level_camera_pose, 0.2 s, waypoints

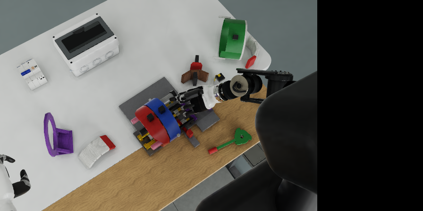R 36 1049 511, -93 -27 23, -9 82 57, 22, tips -110 116 151, -124 163 166, -106 114 121, -122 112 104, -143 110 95. L -343 882 246, 30 61 73, -66 -42 62, 27, tips 48 113 187, 51 176 197, 52 125 145, 71 130 131, 93 133 126. Camera 1173, 0 91 42, 100 0 0
R509762378407473523491582557022t500500500i500500500m500500500r500500500l500500500 L414720311530561573434458562027t500500500i500500500m500500500r500500500l500500500

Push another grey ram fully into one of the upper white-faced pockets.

R512763380406473523491582557000 L414721311531561573434459562030t500502500i500498500
